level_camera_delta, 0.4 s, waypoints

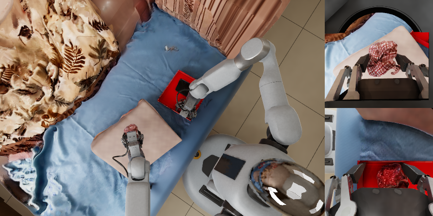R 128 1494 215, -21 92 -32, -85 -1 53, 94. L -168 1321 97, -22 76 61, 97 11 21, 71. Camera 1517, 0 99 17, 100 0 0

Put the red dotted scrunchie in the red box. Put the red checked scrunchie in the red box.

R502490458498498499499 L500500500500500500459
